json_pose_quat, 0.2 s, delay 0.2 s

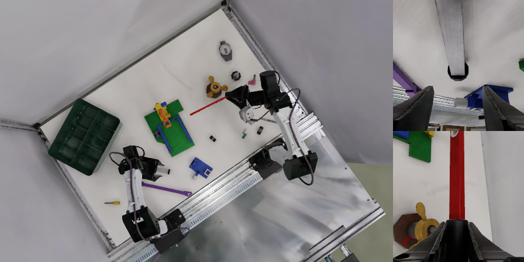R 323 -259 247, 46 81 -36, 70 -8 71, 20. L 237 175 55, -20 -20 -96, 70 -72 0, 45. Camera 205 -15 1425, 6 -4 -100, -56 -83 0
{"right": {"position": [0.323, -0.259, 0.247], "rotation": [0.052, -0.472, -0.675, -0.565], "gripper": 0.020}, "left": {"position": [0.237, 0.175, 0.055], "rotation": [0.055, 0.918, 0.371, -0.131], "gripper": 0.045}}

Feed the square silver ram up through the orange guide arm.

{"right": {"rotation": [0.053, -0.472, -0.674, -0.566], "gripper": 0.000}, "left": {"position": [0.232, 0.171, 0.029], "rotation": [0.054, 0.917, 0.372, -0.130], "gripper": 0.046}}
